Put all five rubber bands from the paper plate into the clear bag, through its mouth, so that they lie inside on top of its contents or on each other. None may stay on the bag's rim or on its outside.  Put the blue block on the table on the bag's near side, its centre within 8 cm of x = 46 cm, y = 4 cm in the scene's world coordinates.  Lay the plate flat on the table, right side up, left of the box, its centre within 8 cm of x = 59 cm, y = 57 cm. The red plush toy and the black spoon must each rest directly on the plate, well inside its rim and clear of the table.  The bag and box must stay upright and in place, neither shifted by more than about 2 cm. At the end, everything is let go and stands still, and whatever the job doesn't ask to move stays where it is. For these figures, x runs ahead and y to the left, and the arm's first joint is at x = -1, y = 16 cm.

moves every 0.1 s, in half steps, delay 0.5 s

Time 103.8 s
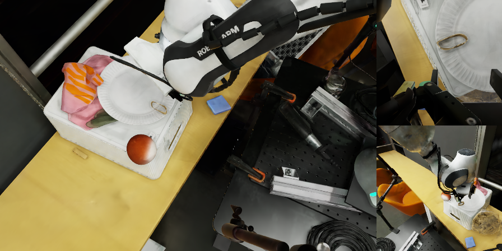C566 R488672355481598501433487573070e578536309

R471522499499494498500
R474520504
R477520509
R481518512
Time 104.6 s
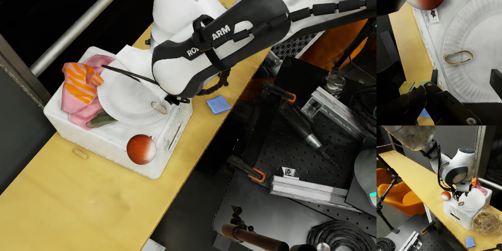C566 R484673350483598495427490567070e577537310

R487514509
R493508504
R496502501
hold
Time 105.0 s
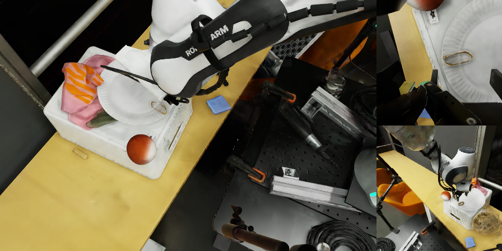C566 R484673350483598495426491567070e576538310

R502494499
R502494499
R504496499
R504496499
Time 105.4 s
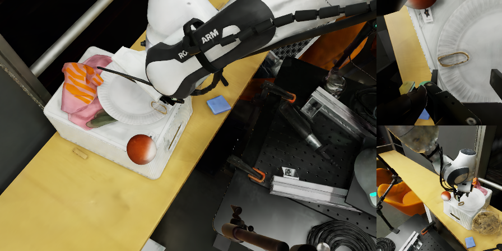C566 R482676351484599496427491567070e574540310

R504496499
R505496497
R505496497
R505496497
R503506497496498493500
R501518496491494486500
R497536495485490476500
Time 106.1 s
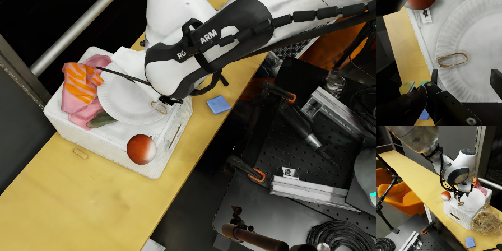C566 R481676351484599496427490567070e573540310

R487550503484484471500
R483550512489486477500
R482554516493484478500
R486556515495484478500
